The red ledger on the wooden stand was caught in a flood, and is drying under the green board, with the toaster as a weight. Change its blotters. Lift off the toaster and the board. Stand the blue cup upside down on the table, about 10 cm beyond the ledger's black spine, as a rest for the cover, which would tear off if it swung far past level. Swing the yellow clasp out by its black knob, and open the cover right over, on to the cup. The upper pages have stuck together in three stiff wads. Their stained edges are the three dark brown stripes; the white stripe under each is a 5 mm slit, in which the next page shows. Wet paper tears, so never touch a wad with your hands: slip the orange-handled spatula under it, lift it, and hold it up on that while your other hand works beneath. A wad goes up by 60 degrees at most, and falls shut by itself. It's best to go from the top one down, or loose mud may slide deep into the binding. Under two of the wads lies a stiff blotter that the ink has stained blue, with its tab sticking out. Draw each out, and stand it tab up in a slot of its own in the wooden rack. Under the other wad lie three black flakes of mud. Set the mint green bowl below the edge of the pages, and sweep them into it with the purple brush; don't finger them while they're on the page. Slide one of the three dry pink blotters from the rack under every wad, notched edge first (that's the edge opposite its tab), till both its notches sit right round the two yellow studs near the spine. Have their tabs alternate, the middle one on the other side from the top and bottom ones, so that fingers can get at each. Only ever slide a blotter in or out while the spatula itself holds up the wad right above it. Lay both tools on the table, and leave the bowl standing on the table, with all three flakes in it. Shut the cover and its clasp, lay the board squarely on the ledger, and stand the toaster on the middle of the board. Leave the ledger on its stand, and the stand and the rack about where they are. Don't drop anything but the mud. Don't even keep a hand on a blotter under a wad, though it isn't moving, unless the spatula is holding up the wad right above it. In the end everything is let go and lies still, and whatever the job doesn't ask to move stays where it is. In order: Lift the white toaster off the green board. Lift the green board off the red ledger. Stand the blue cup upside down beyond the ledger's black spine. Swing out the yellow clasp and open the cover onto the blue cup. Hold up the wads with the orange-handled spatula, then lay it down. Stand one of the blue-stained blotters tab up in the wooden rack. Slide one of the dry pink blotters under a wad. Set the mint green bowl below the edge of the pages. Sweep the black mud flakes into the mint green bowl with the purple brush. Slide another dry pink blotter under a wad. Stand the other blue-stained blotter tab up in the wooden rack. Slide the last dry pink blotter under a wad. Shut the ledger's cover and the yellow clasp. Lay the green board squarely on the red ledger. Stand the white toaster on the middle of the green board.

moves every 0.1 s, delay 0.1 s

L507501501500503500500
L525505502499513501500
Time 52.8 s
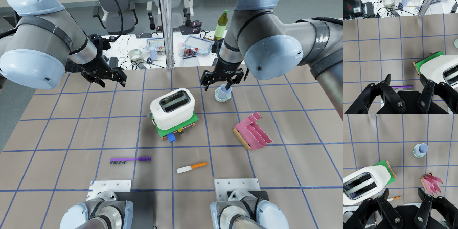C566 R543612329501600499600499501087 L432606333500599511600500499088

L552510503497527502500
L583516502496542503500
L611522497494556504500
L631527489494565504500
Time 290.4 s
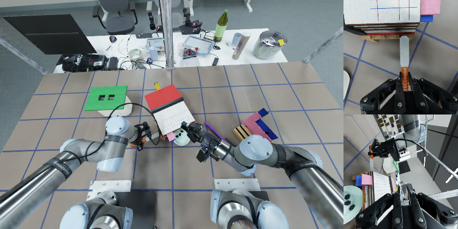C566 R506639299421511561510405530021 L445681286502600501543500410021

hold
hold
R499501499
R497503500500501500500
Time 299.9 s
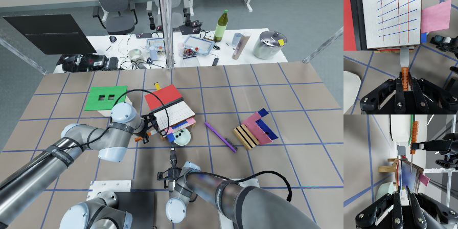C566 R492677281493504600499400504021 L455668293501600500543500410021

R498505502504503501500 L499491505
R499503501502502501500 L498492504
R499502501 L498492504
L498493504
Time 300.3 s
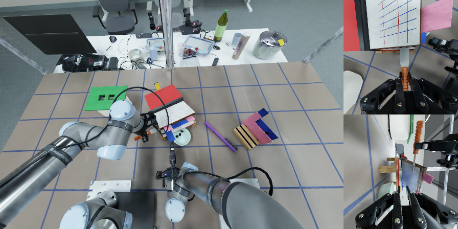C566 R492678282496501600500400501021 L455666294501600500543500410021

L498493504
L498494504
L498494503
L498495503
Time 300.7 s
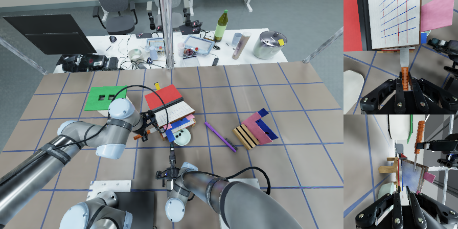C566 R491679282496500600500400500021 L455665295501600500543500410021

L499495503
L499495503
L499495503
L499496503
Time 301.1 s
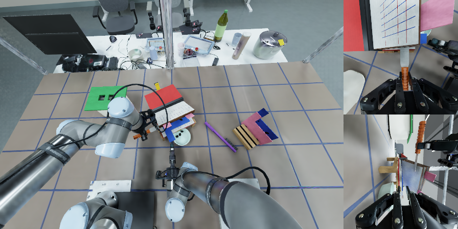C566 R491679282496500600500400500021 L454664295501600500543500410021

L498496503
L498496503
L498496503
L499495503
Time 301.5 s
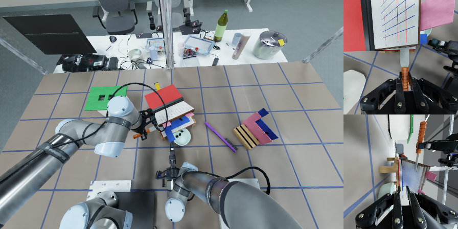C566 R491679282496500600500400500021 L454663296501600500543500410021

L499496502
L499496502
L499497501
L499498501
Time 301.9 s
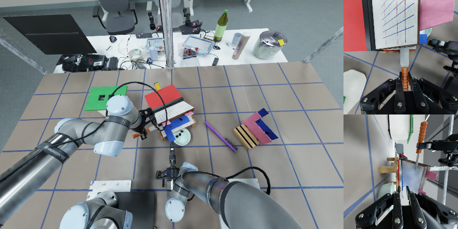C566 R491679282496500600500400500021 L454663296501600500543500410021

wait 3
R500500506
R500500512
R500500518
R499500522
R499500524
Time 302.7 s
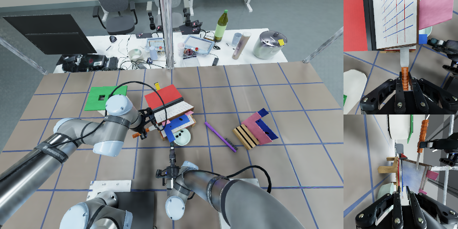C566 R491678284496500600500400500021 L454662297501600501543500410021

R499500520
R499500517
R499501513
R499501510
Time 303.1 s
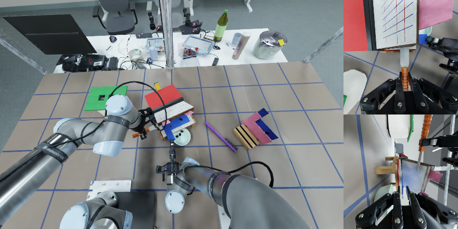C566 R491678289496500600501400500021 L454662297501600501543500410021

R499501508
R500501506
R500501504
R500501502500500499478
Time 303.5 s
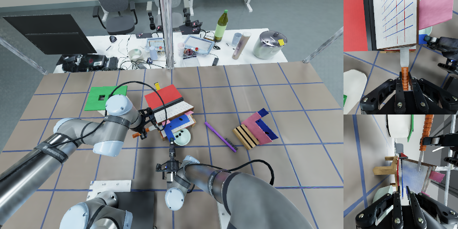C566 R491678291496500600501400500021 L454662297502600501543500410021

R500501501500500499478
R500501501500500499478
hold
R500501501500500500493
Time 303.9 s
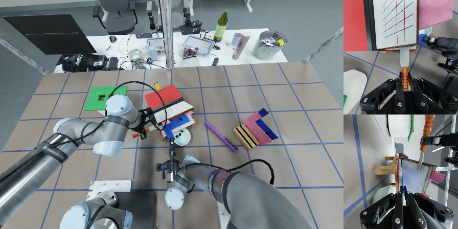C566 R491678291496500600500400500005 L454662297502600501543500410021

R500500500
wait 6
R502499495
R505499489
R507498484
R509498481
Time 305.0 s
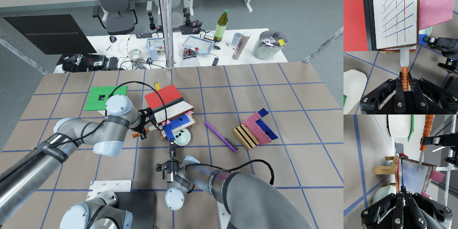C566 R492678290496500600500400500003 L454662297502600501543500410021

R510498479499500499497
R508498483
R508489484494500497497
R508479485490500495497
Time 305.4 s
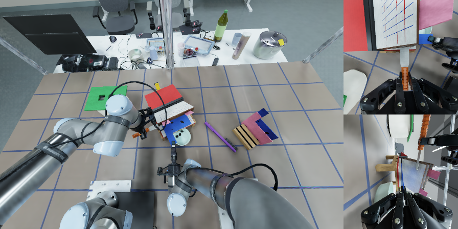C566 R494678286496501600500400501003 L454662297501600501543500410021

R508470484485500493497
R508463484483500492497
R508459483481500491497
R509457482480500491497
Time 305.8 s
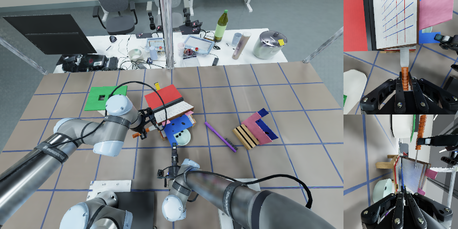C566 R495672282496512599495401512003 L454662297502600501543500410021

R509456482480500490497
R509456482479500490497
R509456482479500490497
R510456482479500490497
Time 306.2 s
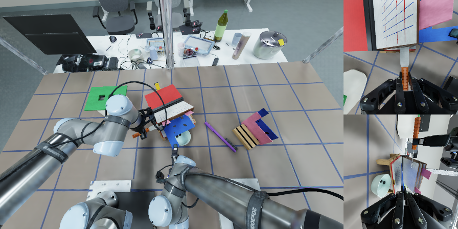C566 R497662278498529596487405528003 L454662297501600501543500410021

R510456482479501490497
R511456483479501490497
R521453492479502491497
R530451501479503491497
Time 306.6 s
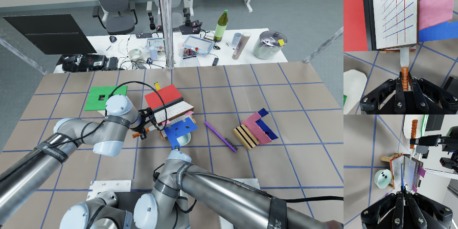C566 R499652274501545589479413544003 L454662297501600501543500410021

R544447515478505492497
R555444524478506492497
R562442531478507492497
R550456525483506494497
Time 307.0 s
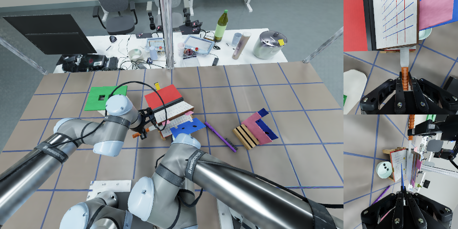C566 R508639277508560580475424560003 L454662297501600501543500410021

R552455527483506494497
R554454528482507494497
R559449532481507494497
R564445535479508493497
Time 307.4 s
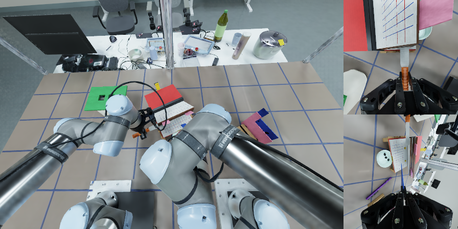C566 R523627285517572568475437573003 L454662297501600501543500410021

R550456527484506495497
R552455528483506495497
R553454529482506495497
R559450533480507494497
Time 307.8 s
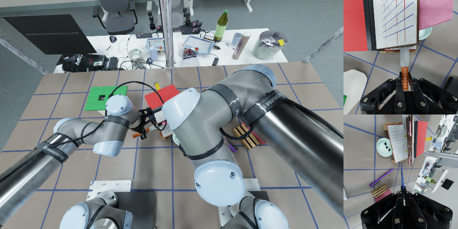C566 R535616291523579557476448582003 L454662297501600501543500410021

R547460526484506495497
R534472518489504496497
R520484510494502498497
R510492505497501499497
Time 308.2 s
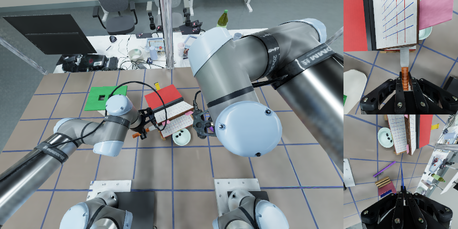C566 R546606297529585544479461589003 L454662297501600501543500410021

R504497503
R502499502
hold
hold
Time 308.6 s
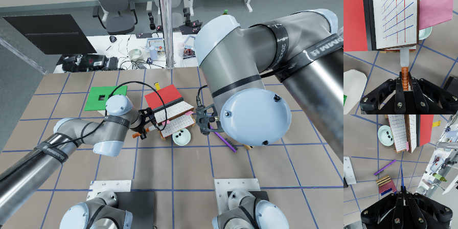C566 R548605298530585542479463590003 L454662297501600501543500410021

hold
R502504502499502500497
R509513508497509502497
R521526516494519503497
R536542524491531505497
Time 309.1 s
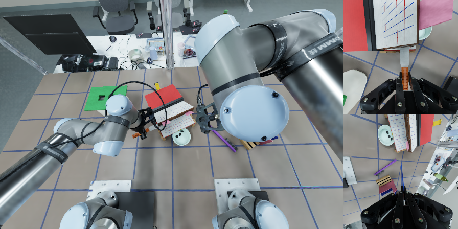C566 R549606299531586541481464591003 L454662297501600501543500410021

R552556529488543506497
R566569531485554506497
R578578529483562505497
R586583524482567504497
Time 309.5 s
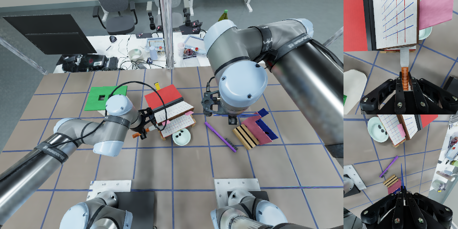C566 R560618306537591521513472595003 L454662297501600501543500410021

R589583517482568502497
R587579509483566501497
R579572502484560499497
R567560497486551498497
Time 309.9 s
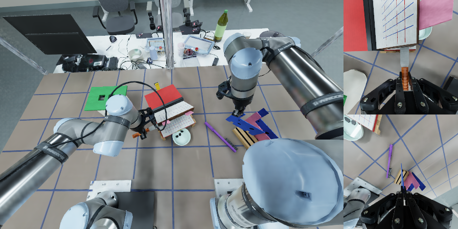C566 R581638311536592486563487577003 L454662297501600501543500410021

R550545495489538498497
R533529496493525499497
R519516497496515499497
R509508498498508499497
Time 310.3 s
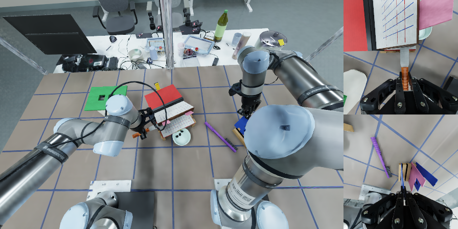C566 R595650310528589465586492550003 L454662297501600501543500410021

R504504499499504500497
R501502499
hold
hold
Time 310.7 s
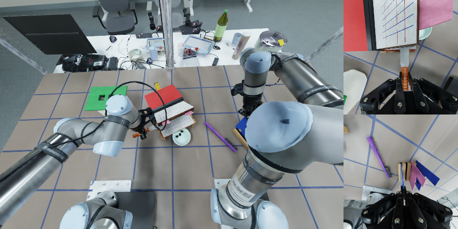C566 R596651310527589463588493547003 L454662297501600501543500410021

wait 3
R500501500
R500501501
R500502501
R499503502500499500497
R499504502
R499504502
R500504502
R500504501
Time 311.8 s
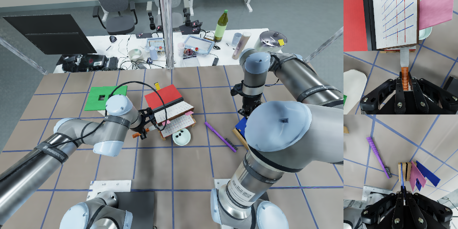C566 R596652310527589463588493547003 L454662297501600501543500410021

R500504501
R500504501
R500504500
R500505500
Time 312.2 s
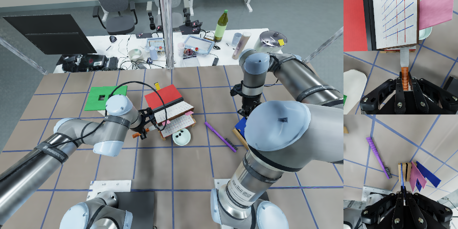C566 R596653310527589463588493547003 L454662297501600501543500410021

R500505500
R500505500
R500504501
R500504501
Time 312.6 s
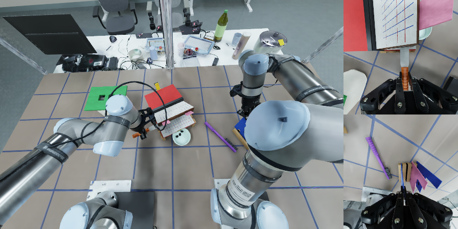C566 R596654310527589463588493547003 L454662297501600501543500410021

R500504501
R500505500
R500505500
R500505500
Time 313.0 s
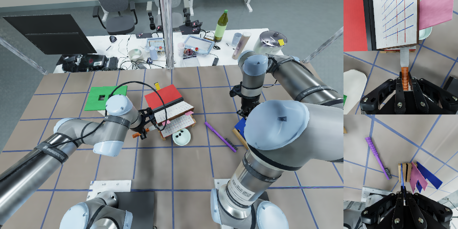C566 R596655310527589463588493547003 L454662297501600501543500410021

R500505500
R500504500
R501504499501499500497
R501504499
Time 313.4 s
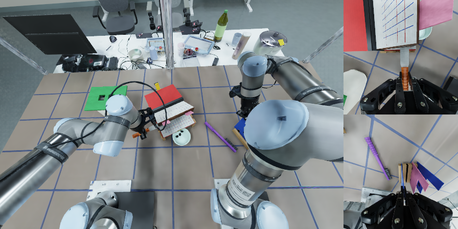C566 R596656310527589463588493547003 L454662297501600501543500410021

R501503498502499500497
R502502498
R502502498502500501497
R502502498
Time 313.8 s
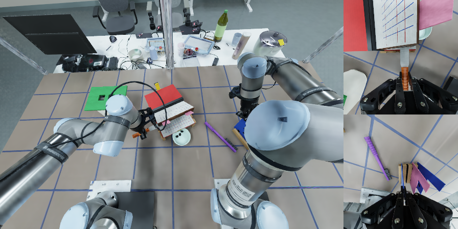C566 R596657310527589464587492548003 L454662297501600501543500410021

R502502498502500501497
R502502498
R502502498503500501497
R502502498
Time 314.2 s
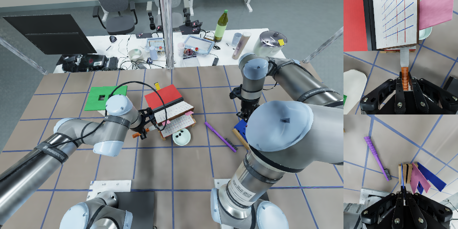C566 R596658309527590465588493548003 L454662297501600501543500410021

R502502498
R502502498502500501497
R502502498
R502502498502500501497
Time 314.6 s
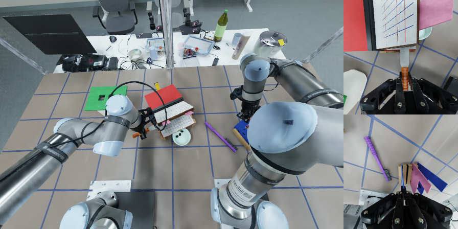C566 R597659309526591467588492548003 L454662297501600501543500410021

R502502498
R502503498503500501497
R501502499
hold
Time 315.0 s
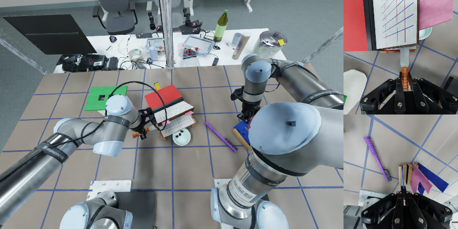C566 R597659308525591468588492547003 L454662297501600501543500410021

hold
hold
hold
hold
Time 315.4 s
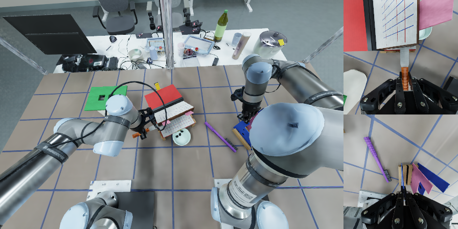C566 R597660308525592469588492547003 L454662297501600501543500410021

hold
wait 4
R500500500499500500518
R500500500499500500518
R500500500499500500518
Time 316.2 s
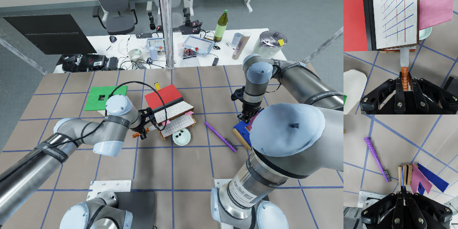C566 R597659308525592469588492547003 L454662297501600501543500410021

R500500500500500500518
R500501500500500500506
hold
hold
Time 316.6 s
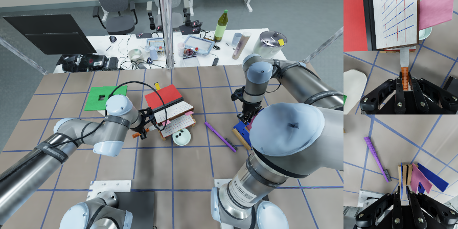C566 R597659308525592469588492547021 L454662297501600501543500410021

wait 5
R501481501
R503463502
R508464505500500501500
R513470507
R517481509499500502500
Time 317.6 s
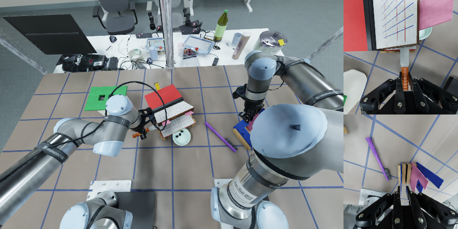C566 R598654309525592469588493547021 L454662297501600501543500410021

R520489510
R521493511499500503500
R522497512498500503500
R518498510
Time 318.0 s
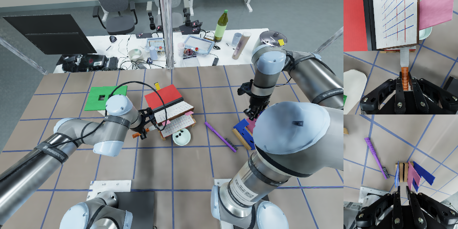C566 R602651311523592468588494547021 L454662297501600501543500410021

R518499510
R519500510499500502500
R520500511
R521501512499500502500
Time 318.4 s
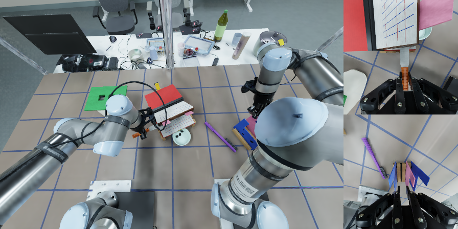C566 R607651313521592467588497548021 L454662297501600501543500410021

R520501511
R519501511499500503500
R518501510
R514500507
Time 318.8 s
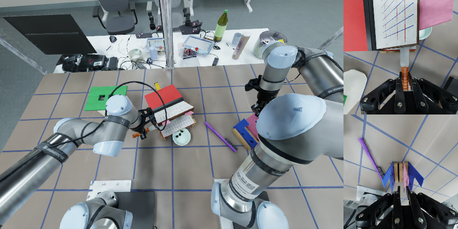C566 R611651316520592466588498548021 L454662297501600501543500410021

R510503505
R506506503
R504509502
R502510502
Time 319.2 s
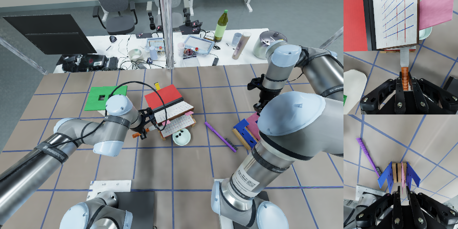C566 R614652317519592466588500548021 L454662297501600501543500410021

R502511502
R501511501
R501510501
R501509500
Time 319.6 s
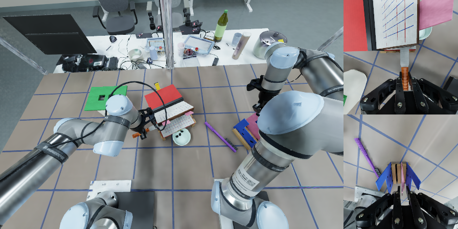C566 R614654317519592466588500548021 L454662297501600501543500410021

R501508500
R501507500
R501507500
R501506500
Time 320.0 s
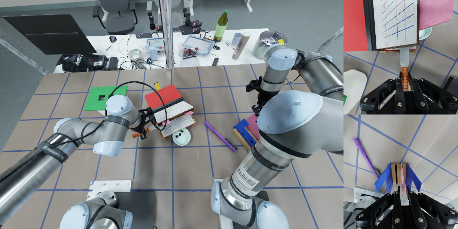C566 R614656318519592466588500548021 L454662297501600501543500410021

R501506500
R501505500
R501505500
R501504501
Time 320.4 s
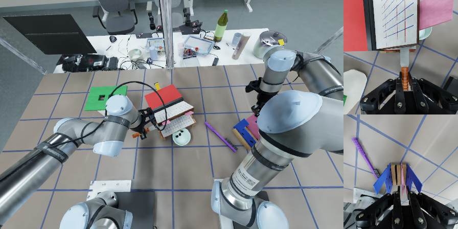C566 R615657318519592466588500548021 L454662297501600501543500410021

R501504501
R501504501
R501504500
R501504500
